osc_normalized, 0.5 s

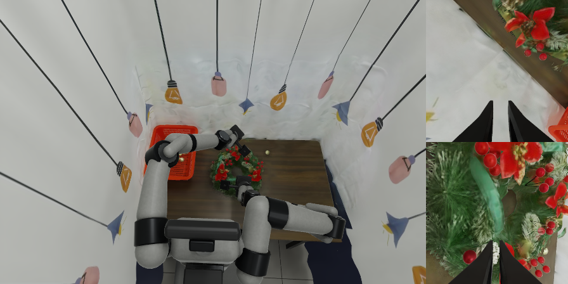R 332 -142 115, 57 12 -81, 82 -10 56, 6. L 517 -108 236, 48 -20 -86, -52 72 -46, 14. Camera -106 -37 1244, 51 3 -86, 4 -100 -1

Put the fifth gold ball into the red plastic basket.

[0.228, -0.260, 0.098, 0.156, 0.159, -0.172, 0.69, 0.007, 0.293, 0.236, -0.019, 0.085, 0.182, 0.57]
